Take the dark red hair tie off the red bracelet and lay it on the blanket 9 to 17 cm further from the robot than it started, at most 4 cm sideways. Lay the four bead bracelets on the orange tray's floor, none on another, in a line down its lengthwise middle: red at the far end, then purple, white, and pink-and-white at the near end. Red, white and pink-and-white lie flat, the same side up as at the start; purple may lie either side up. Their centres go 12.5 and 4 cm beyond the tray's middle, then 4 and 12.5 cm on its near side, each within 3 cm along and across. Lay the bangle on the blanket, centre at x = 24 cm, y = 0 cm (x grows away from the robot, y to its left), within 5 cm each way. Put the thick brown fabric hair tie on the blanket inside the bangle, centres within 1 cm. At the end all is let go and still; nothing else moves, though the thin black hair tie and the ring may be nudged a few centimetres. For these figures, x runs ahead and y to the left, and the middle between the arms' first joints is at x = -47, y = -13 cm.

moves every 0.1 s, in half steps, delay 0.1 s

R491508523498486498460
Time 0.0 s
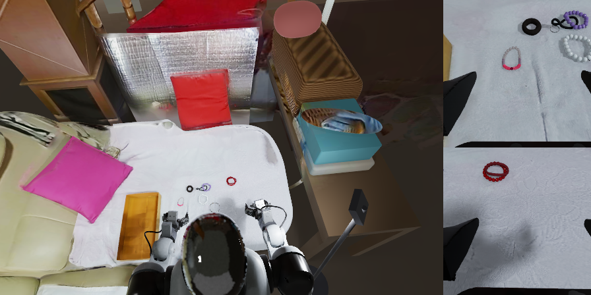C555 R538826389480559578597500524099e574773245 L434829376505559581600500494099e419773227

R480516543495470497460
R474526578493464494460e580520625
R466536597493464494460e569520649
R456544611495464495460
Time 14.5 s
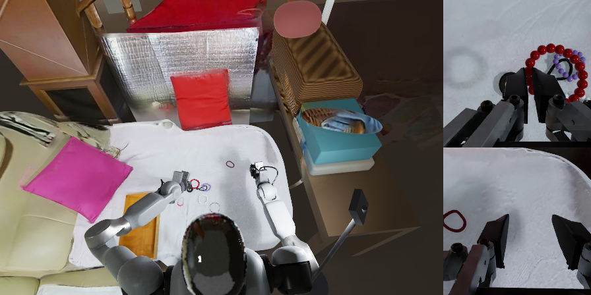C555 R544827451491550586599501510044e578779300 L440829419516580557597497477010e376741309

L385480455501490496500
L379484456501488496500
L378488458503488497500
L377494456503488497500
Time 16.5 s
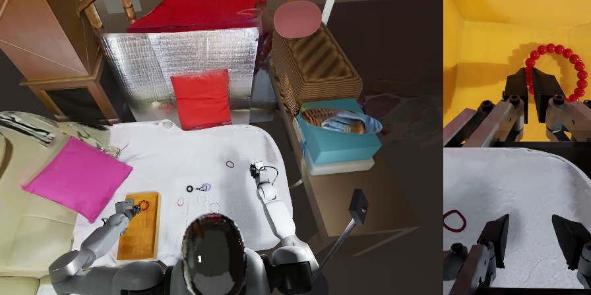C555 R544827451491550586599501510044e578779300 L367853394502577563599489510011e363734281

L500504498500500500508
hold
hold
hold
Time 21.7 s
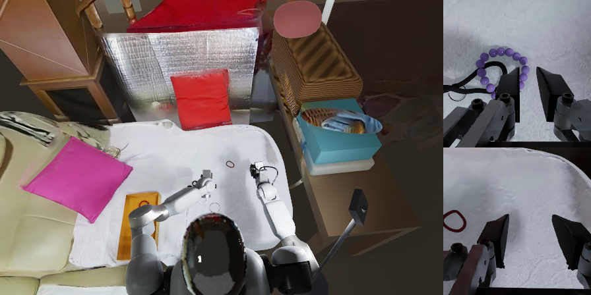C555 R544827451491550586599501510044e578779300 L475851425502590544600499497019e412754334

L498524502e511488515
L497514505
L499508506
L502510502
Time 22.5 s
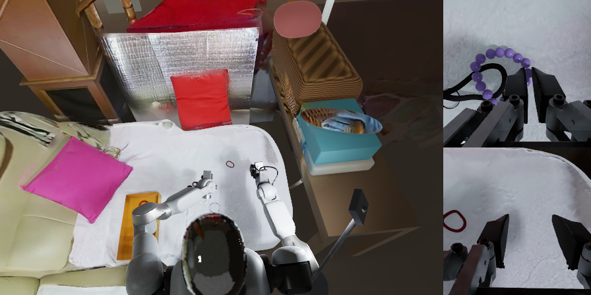C555 R544827451491550586599501510044e578779300 L475855425502590544600500497010e415753336

hold
hold
L498496498
L498490498
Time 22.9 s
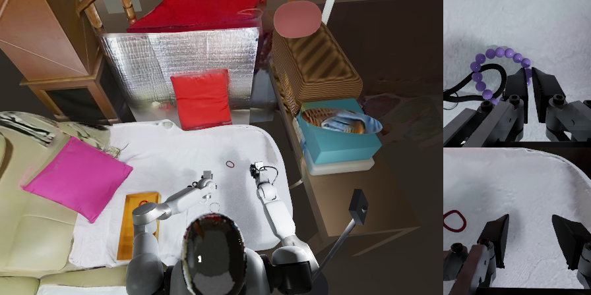C555 R544827451491550586599501510044e578779300 L475855425502590544600500497010e414752336

L498476498e487480511
L500462502e485472513
L495448505
L493446496
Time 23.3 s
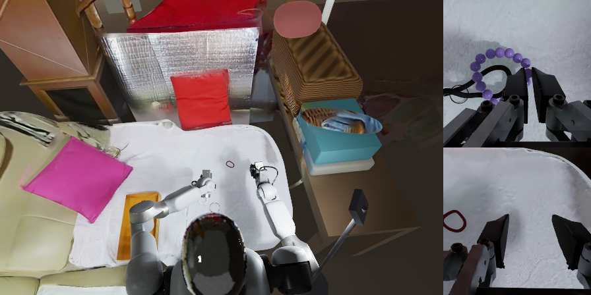C555 R544827451491550586599501510044e578779300 L473850425501590544600500497010e411750337

L497464495
L506480501
L508494500
L504496501
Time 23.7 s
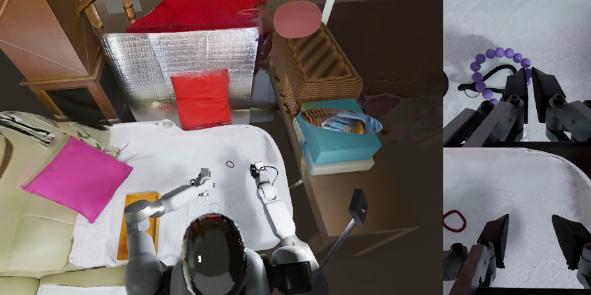C555 R544827451491550586599501510044e578779300 L472846424502590544600500497010e408748336

L503496503
L503496503
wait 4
L480490489
L458478476
L421468459500500498500
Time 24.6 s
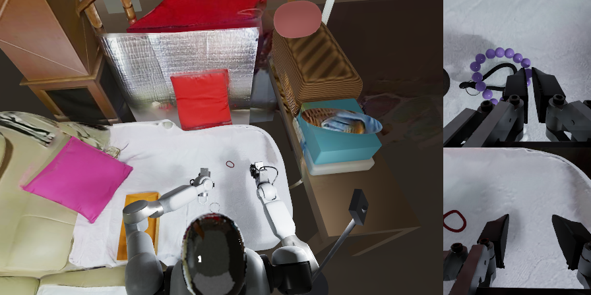C555 R544827451491550586599501510044e578779300 L466843421502590544600499497010e399745332

L408462444
L394464435
L401464430501502496500
L395468429
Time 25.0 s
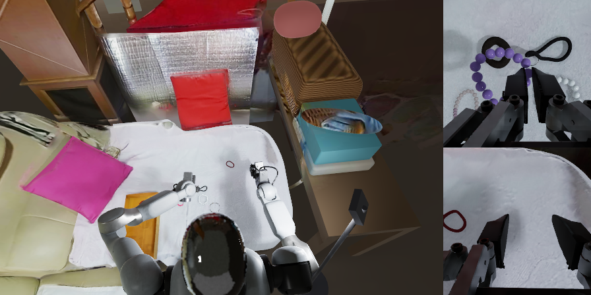C555 R544827451491550586599501510044e578779300 L446837410503590544600498497010e383739321

L391474430501502496500
L390482426
L386488423498502498500
L387498421499502496500
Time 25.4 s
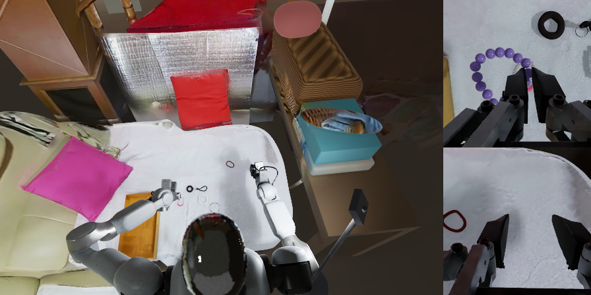C555 R544827451491550586599501510044e578779300 L423831397505589545600496496010e367729302

L384504424
L382518422
L386524425498500498500
L389548428
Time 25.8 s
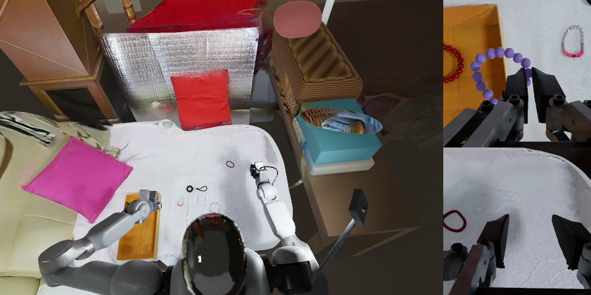C555 R544827451491550586599501510044e578779300 L400833383508589545600493495010e359720285

L388566433498498500500
L418578446498498498500
L437578463
L466566478
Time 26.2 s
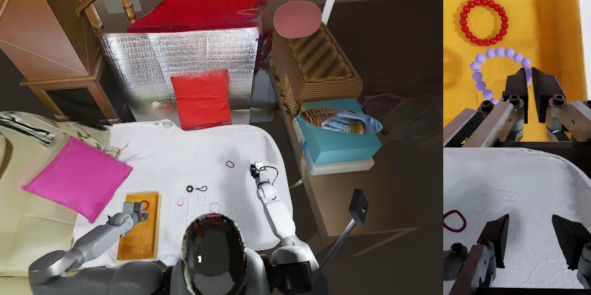C555 R544827451491550586599501510044e578779300 L384846374510588546600491496010e358718278

L479554485498500500500
L488538491
L490530491
L495522493
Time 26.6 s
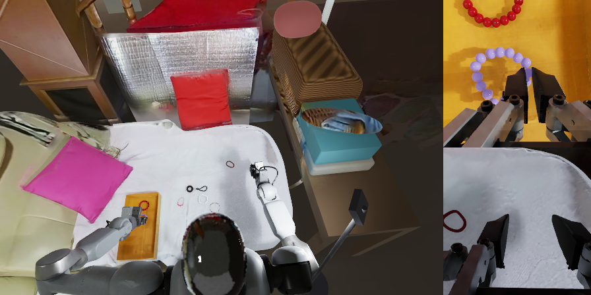C555 R544827451491550586599501510044e578779300 L381853373510588546600491496010e358721280

L497520493e503514497
L497514493500500500510e501512494
L497506493500500500510
L497502495500500500508
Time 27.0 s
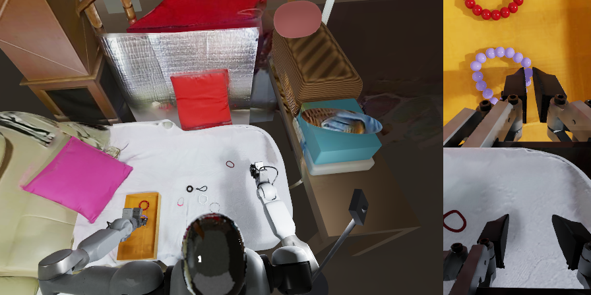C555 R544827451491550586599501510044e578779300 L381856373510589545600491496017e359723280

hold
hold
L498502498
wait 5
L500486500
L502470500
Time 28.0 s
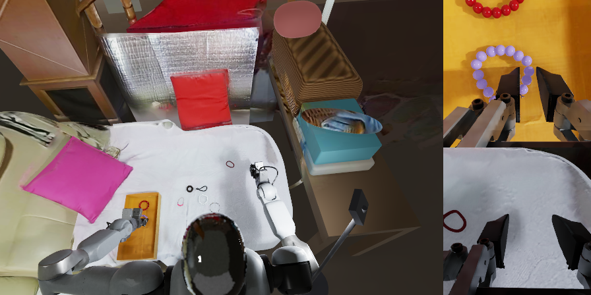C555 R544827451491550586599501510044e578779300 L381855372510589545599491496019e359722280

L511446505500500502505
L524430512500502502505
L563416522
L589410531502504500500
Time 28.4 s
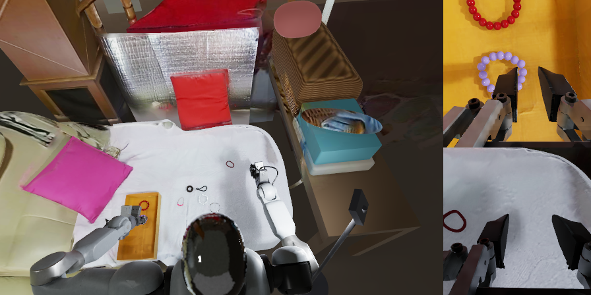C555 R544827451491550586599501510044e578779300 L383843373508589544600493497023e358719278

L626428539
L638450542502504500500
L651474541500506502500
L646484542500506502500
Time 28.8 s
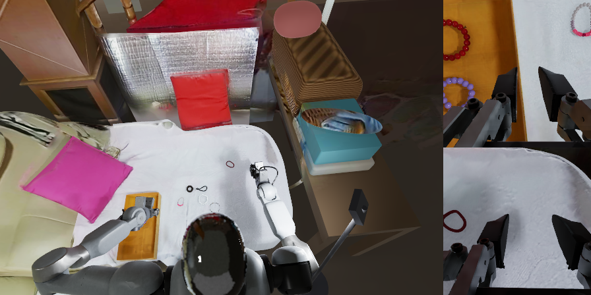C555 R544827451491550586599501510044e578779300 L408833381507589544600495495023e360723284

L642500543e540574577
L636508543500504502500e550578579
L635522537
L630528540500502502500
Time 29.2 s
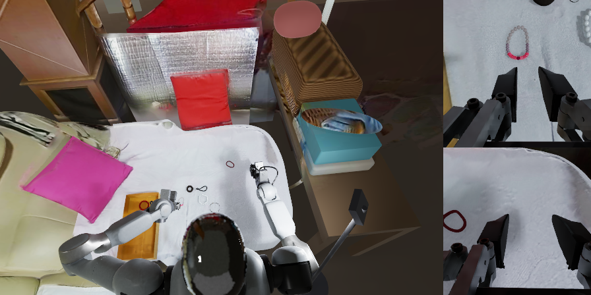C555 R544827451491550586599501510044e578779300 L437834389507590544600496492023e370736301

L624536541499502504500
L620540540
L598542530499502504500
L574540525
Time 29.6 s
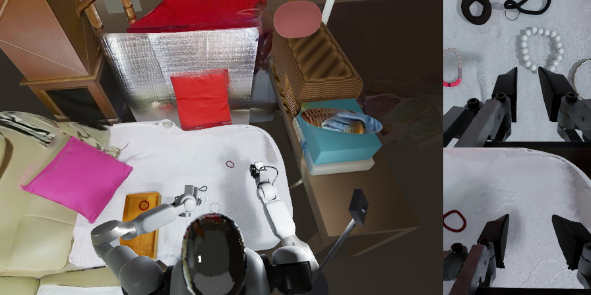C555 R544827451491550586599501510044e578779300 L462841397507590544600497491023e385748316

L545536518499502506500
L536530514
L518524510
L511520507e518496520
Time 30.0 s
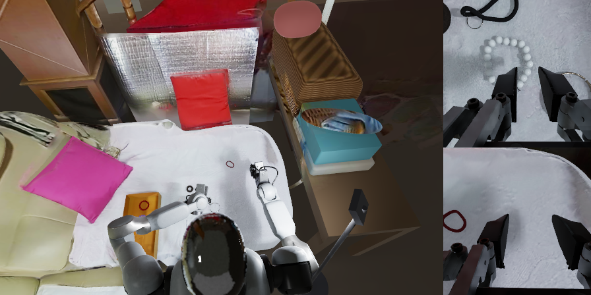C555 R544827451491550586599501510044e578779300 L470846401505590544599499490023e394753322

L503514503e507490516
L501502504
hold
hold
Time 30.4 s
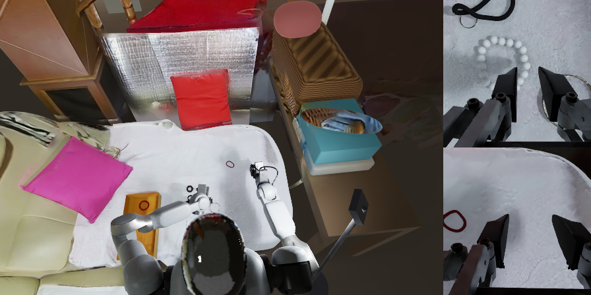C555 R544827451491550586599501510044e578779300 L471848401505590543599499490023e396752324

hold
L501512504
L500526508
L498530508
L495530503
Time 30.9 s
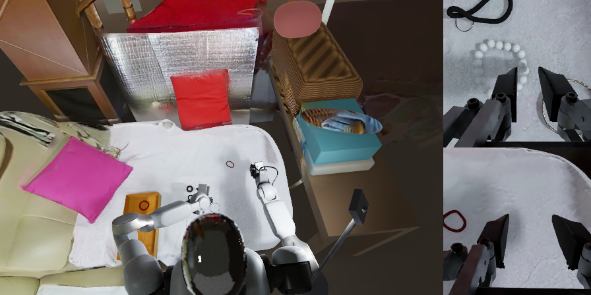C555 R544827451491550586599501510044e578779300 L471852403505590544599499490023e397753325

L500522502
L498516502
L500512500
L500510500e504494509
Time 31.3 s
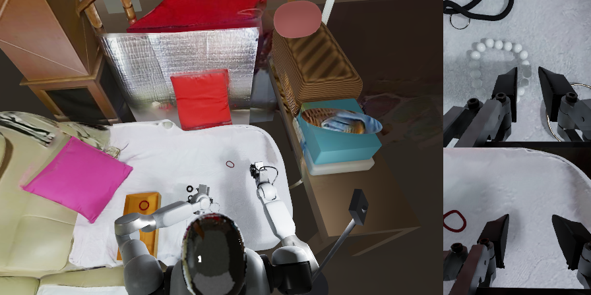C555 R544827451491550586599501510044e578779300 L471854404505590544599499490023e398753325

L500508498500500502483e502492509
L498502502500502502483
L500498502500500500489
hold
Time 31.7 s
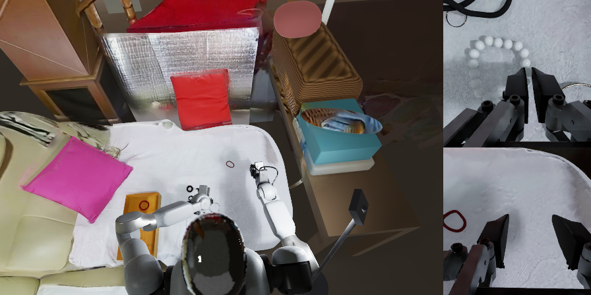C555 R544827451491550586599501510044e578779300 L471855403505590543599500489009e399753326

hold
hold
L498494500
L498488500
L500474502
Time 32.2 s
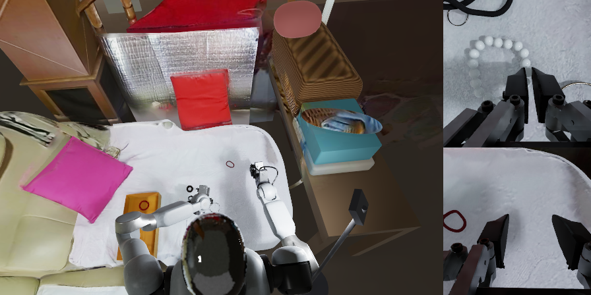C555 R544827451491550586599501510044e578779300 L470855403505590543599500490009e398752326

L500462502
L494452499
L491448494
L495464497
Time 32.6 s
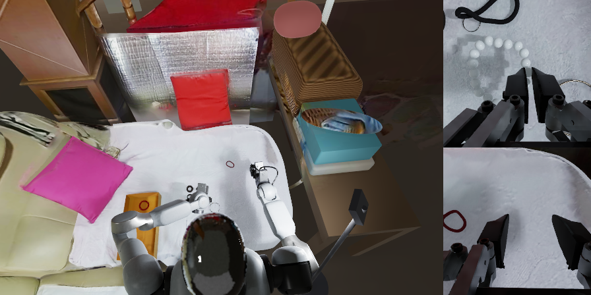C555 R544827451491550586599501510044e578779300 L468847402504590543600500490009e395750326

L504484499
L505498497
hold
hold
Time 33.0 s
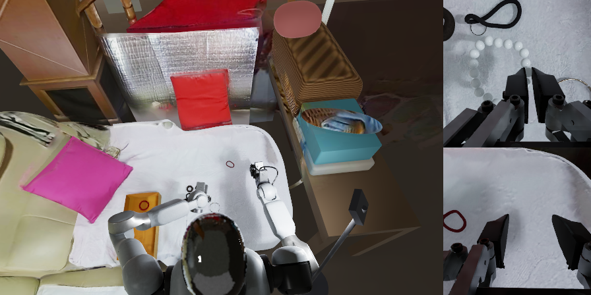C555 R544827451491550586599501510044e578779300 L469845402505590543599500490009e392748324

L482490488
L462478477502500500500
L429470459504500501500
L415464448506502499500
L402466435
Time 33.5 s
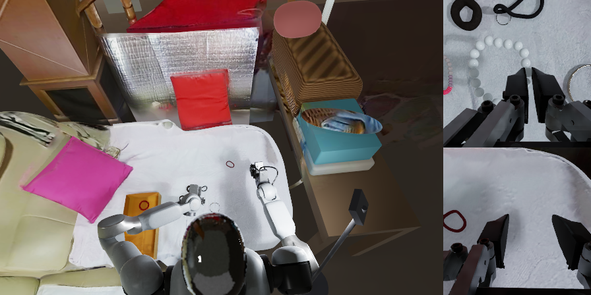C555 R544827451491550586599501510044e578779300 L454840396504589546600501490009e382743316

L402470426502502498500
L400474426
L398480425502502500500
L398484427504500501500
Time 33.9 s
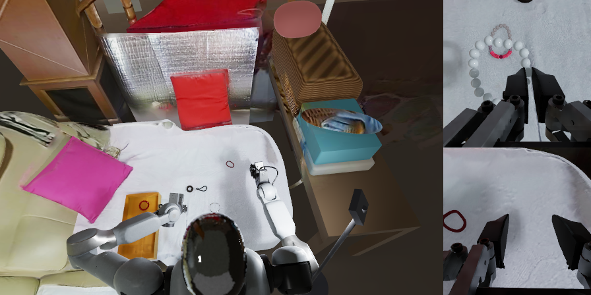C555 R544827451491550586599501510044e578779300 L432834382503588548599502490009e366731297

L397490423
L395500423502500498500e465438392
L390506426e475438396
L391518428502500500500
